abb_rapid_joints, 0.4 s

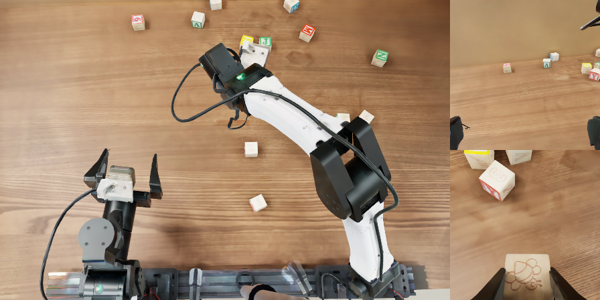R joints 37 127 99 -43 32 47, 452 -25 81, 54 -25 -81, -31 -95 8, 29. L joints -1 1 1 -5 5 4, 243 231 182, 99 -11 -8, -12 -99 -7, 94. Camera 21 46 902, 31 0 -95, -2 -100 0
T_ROB_R: MoveAbsJ [36.5,126.8,99.2,-43.0,31.7,47.2], vmax, fine, tool0;
T_ROB_R: g_MoveTo 29.4;
T_ROB_L: MoveAbsJ [-1.1,0.5,1.0,-5.5,5.4,4.1], vmax, fine, tool0;
T_ROB_L: g_MoveTo 94.4;

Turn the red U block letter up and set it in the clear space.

T_ROB_R: MoveAbsJ [35.0,131.8,112.8,-62.9,22.8,67.3], vmax, fine, tool0;
T_ROB_R: g_MoveTo 19.3;
